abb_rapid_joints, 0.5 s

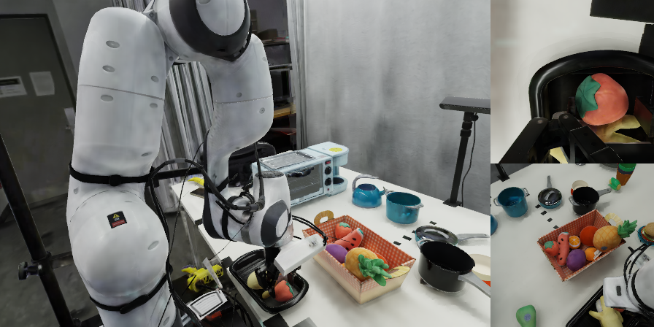R joints 8 19 -1 -161 -28 182 -59, 331 83 39, 0 1 -100, -100 -7 0, 62. Camera 34 -410 614, 41 85 -33, 87 -47 -13
MoveAbsJ [7.8,19.0,-1.1,-161.4,-27.6,182.2,-59.0], vmax, fine, tool0;
g_MoveTo 62.1;

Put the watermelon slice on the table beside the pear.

MoveAbsJ [-16.7,4.2,27.7,-162.5,-2.9,168.2,-74.4], vmax, fine, tool0;
g_MoveTo 56.0;
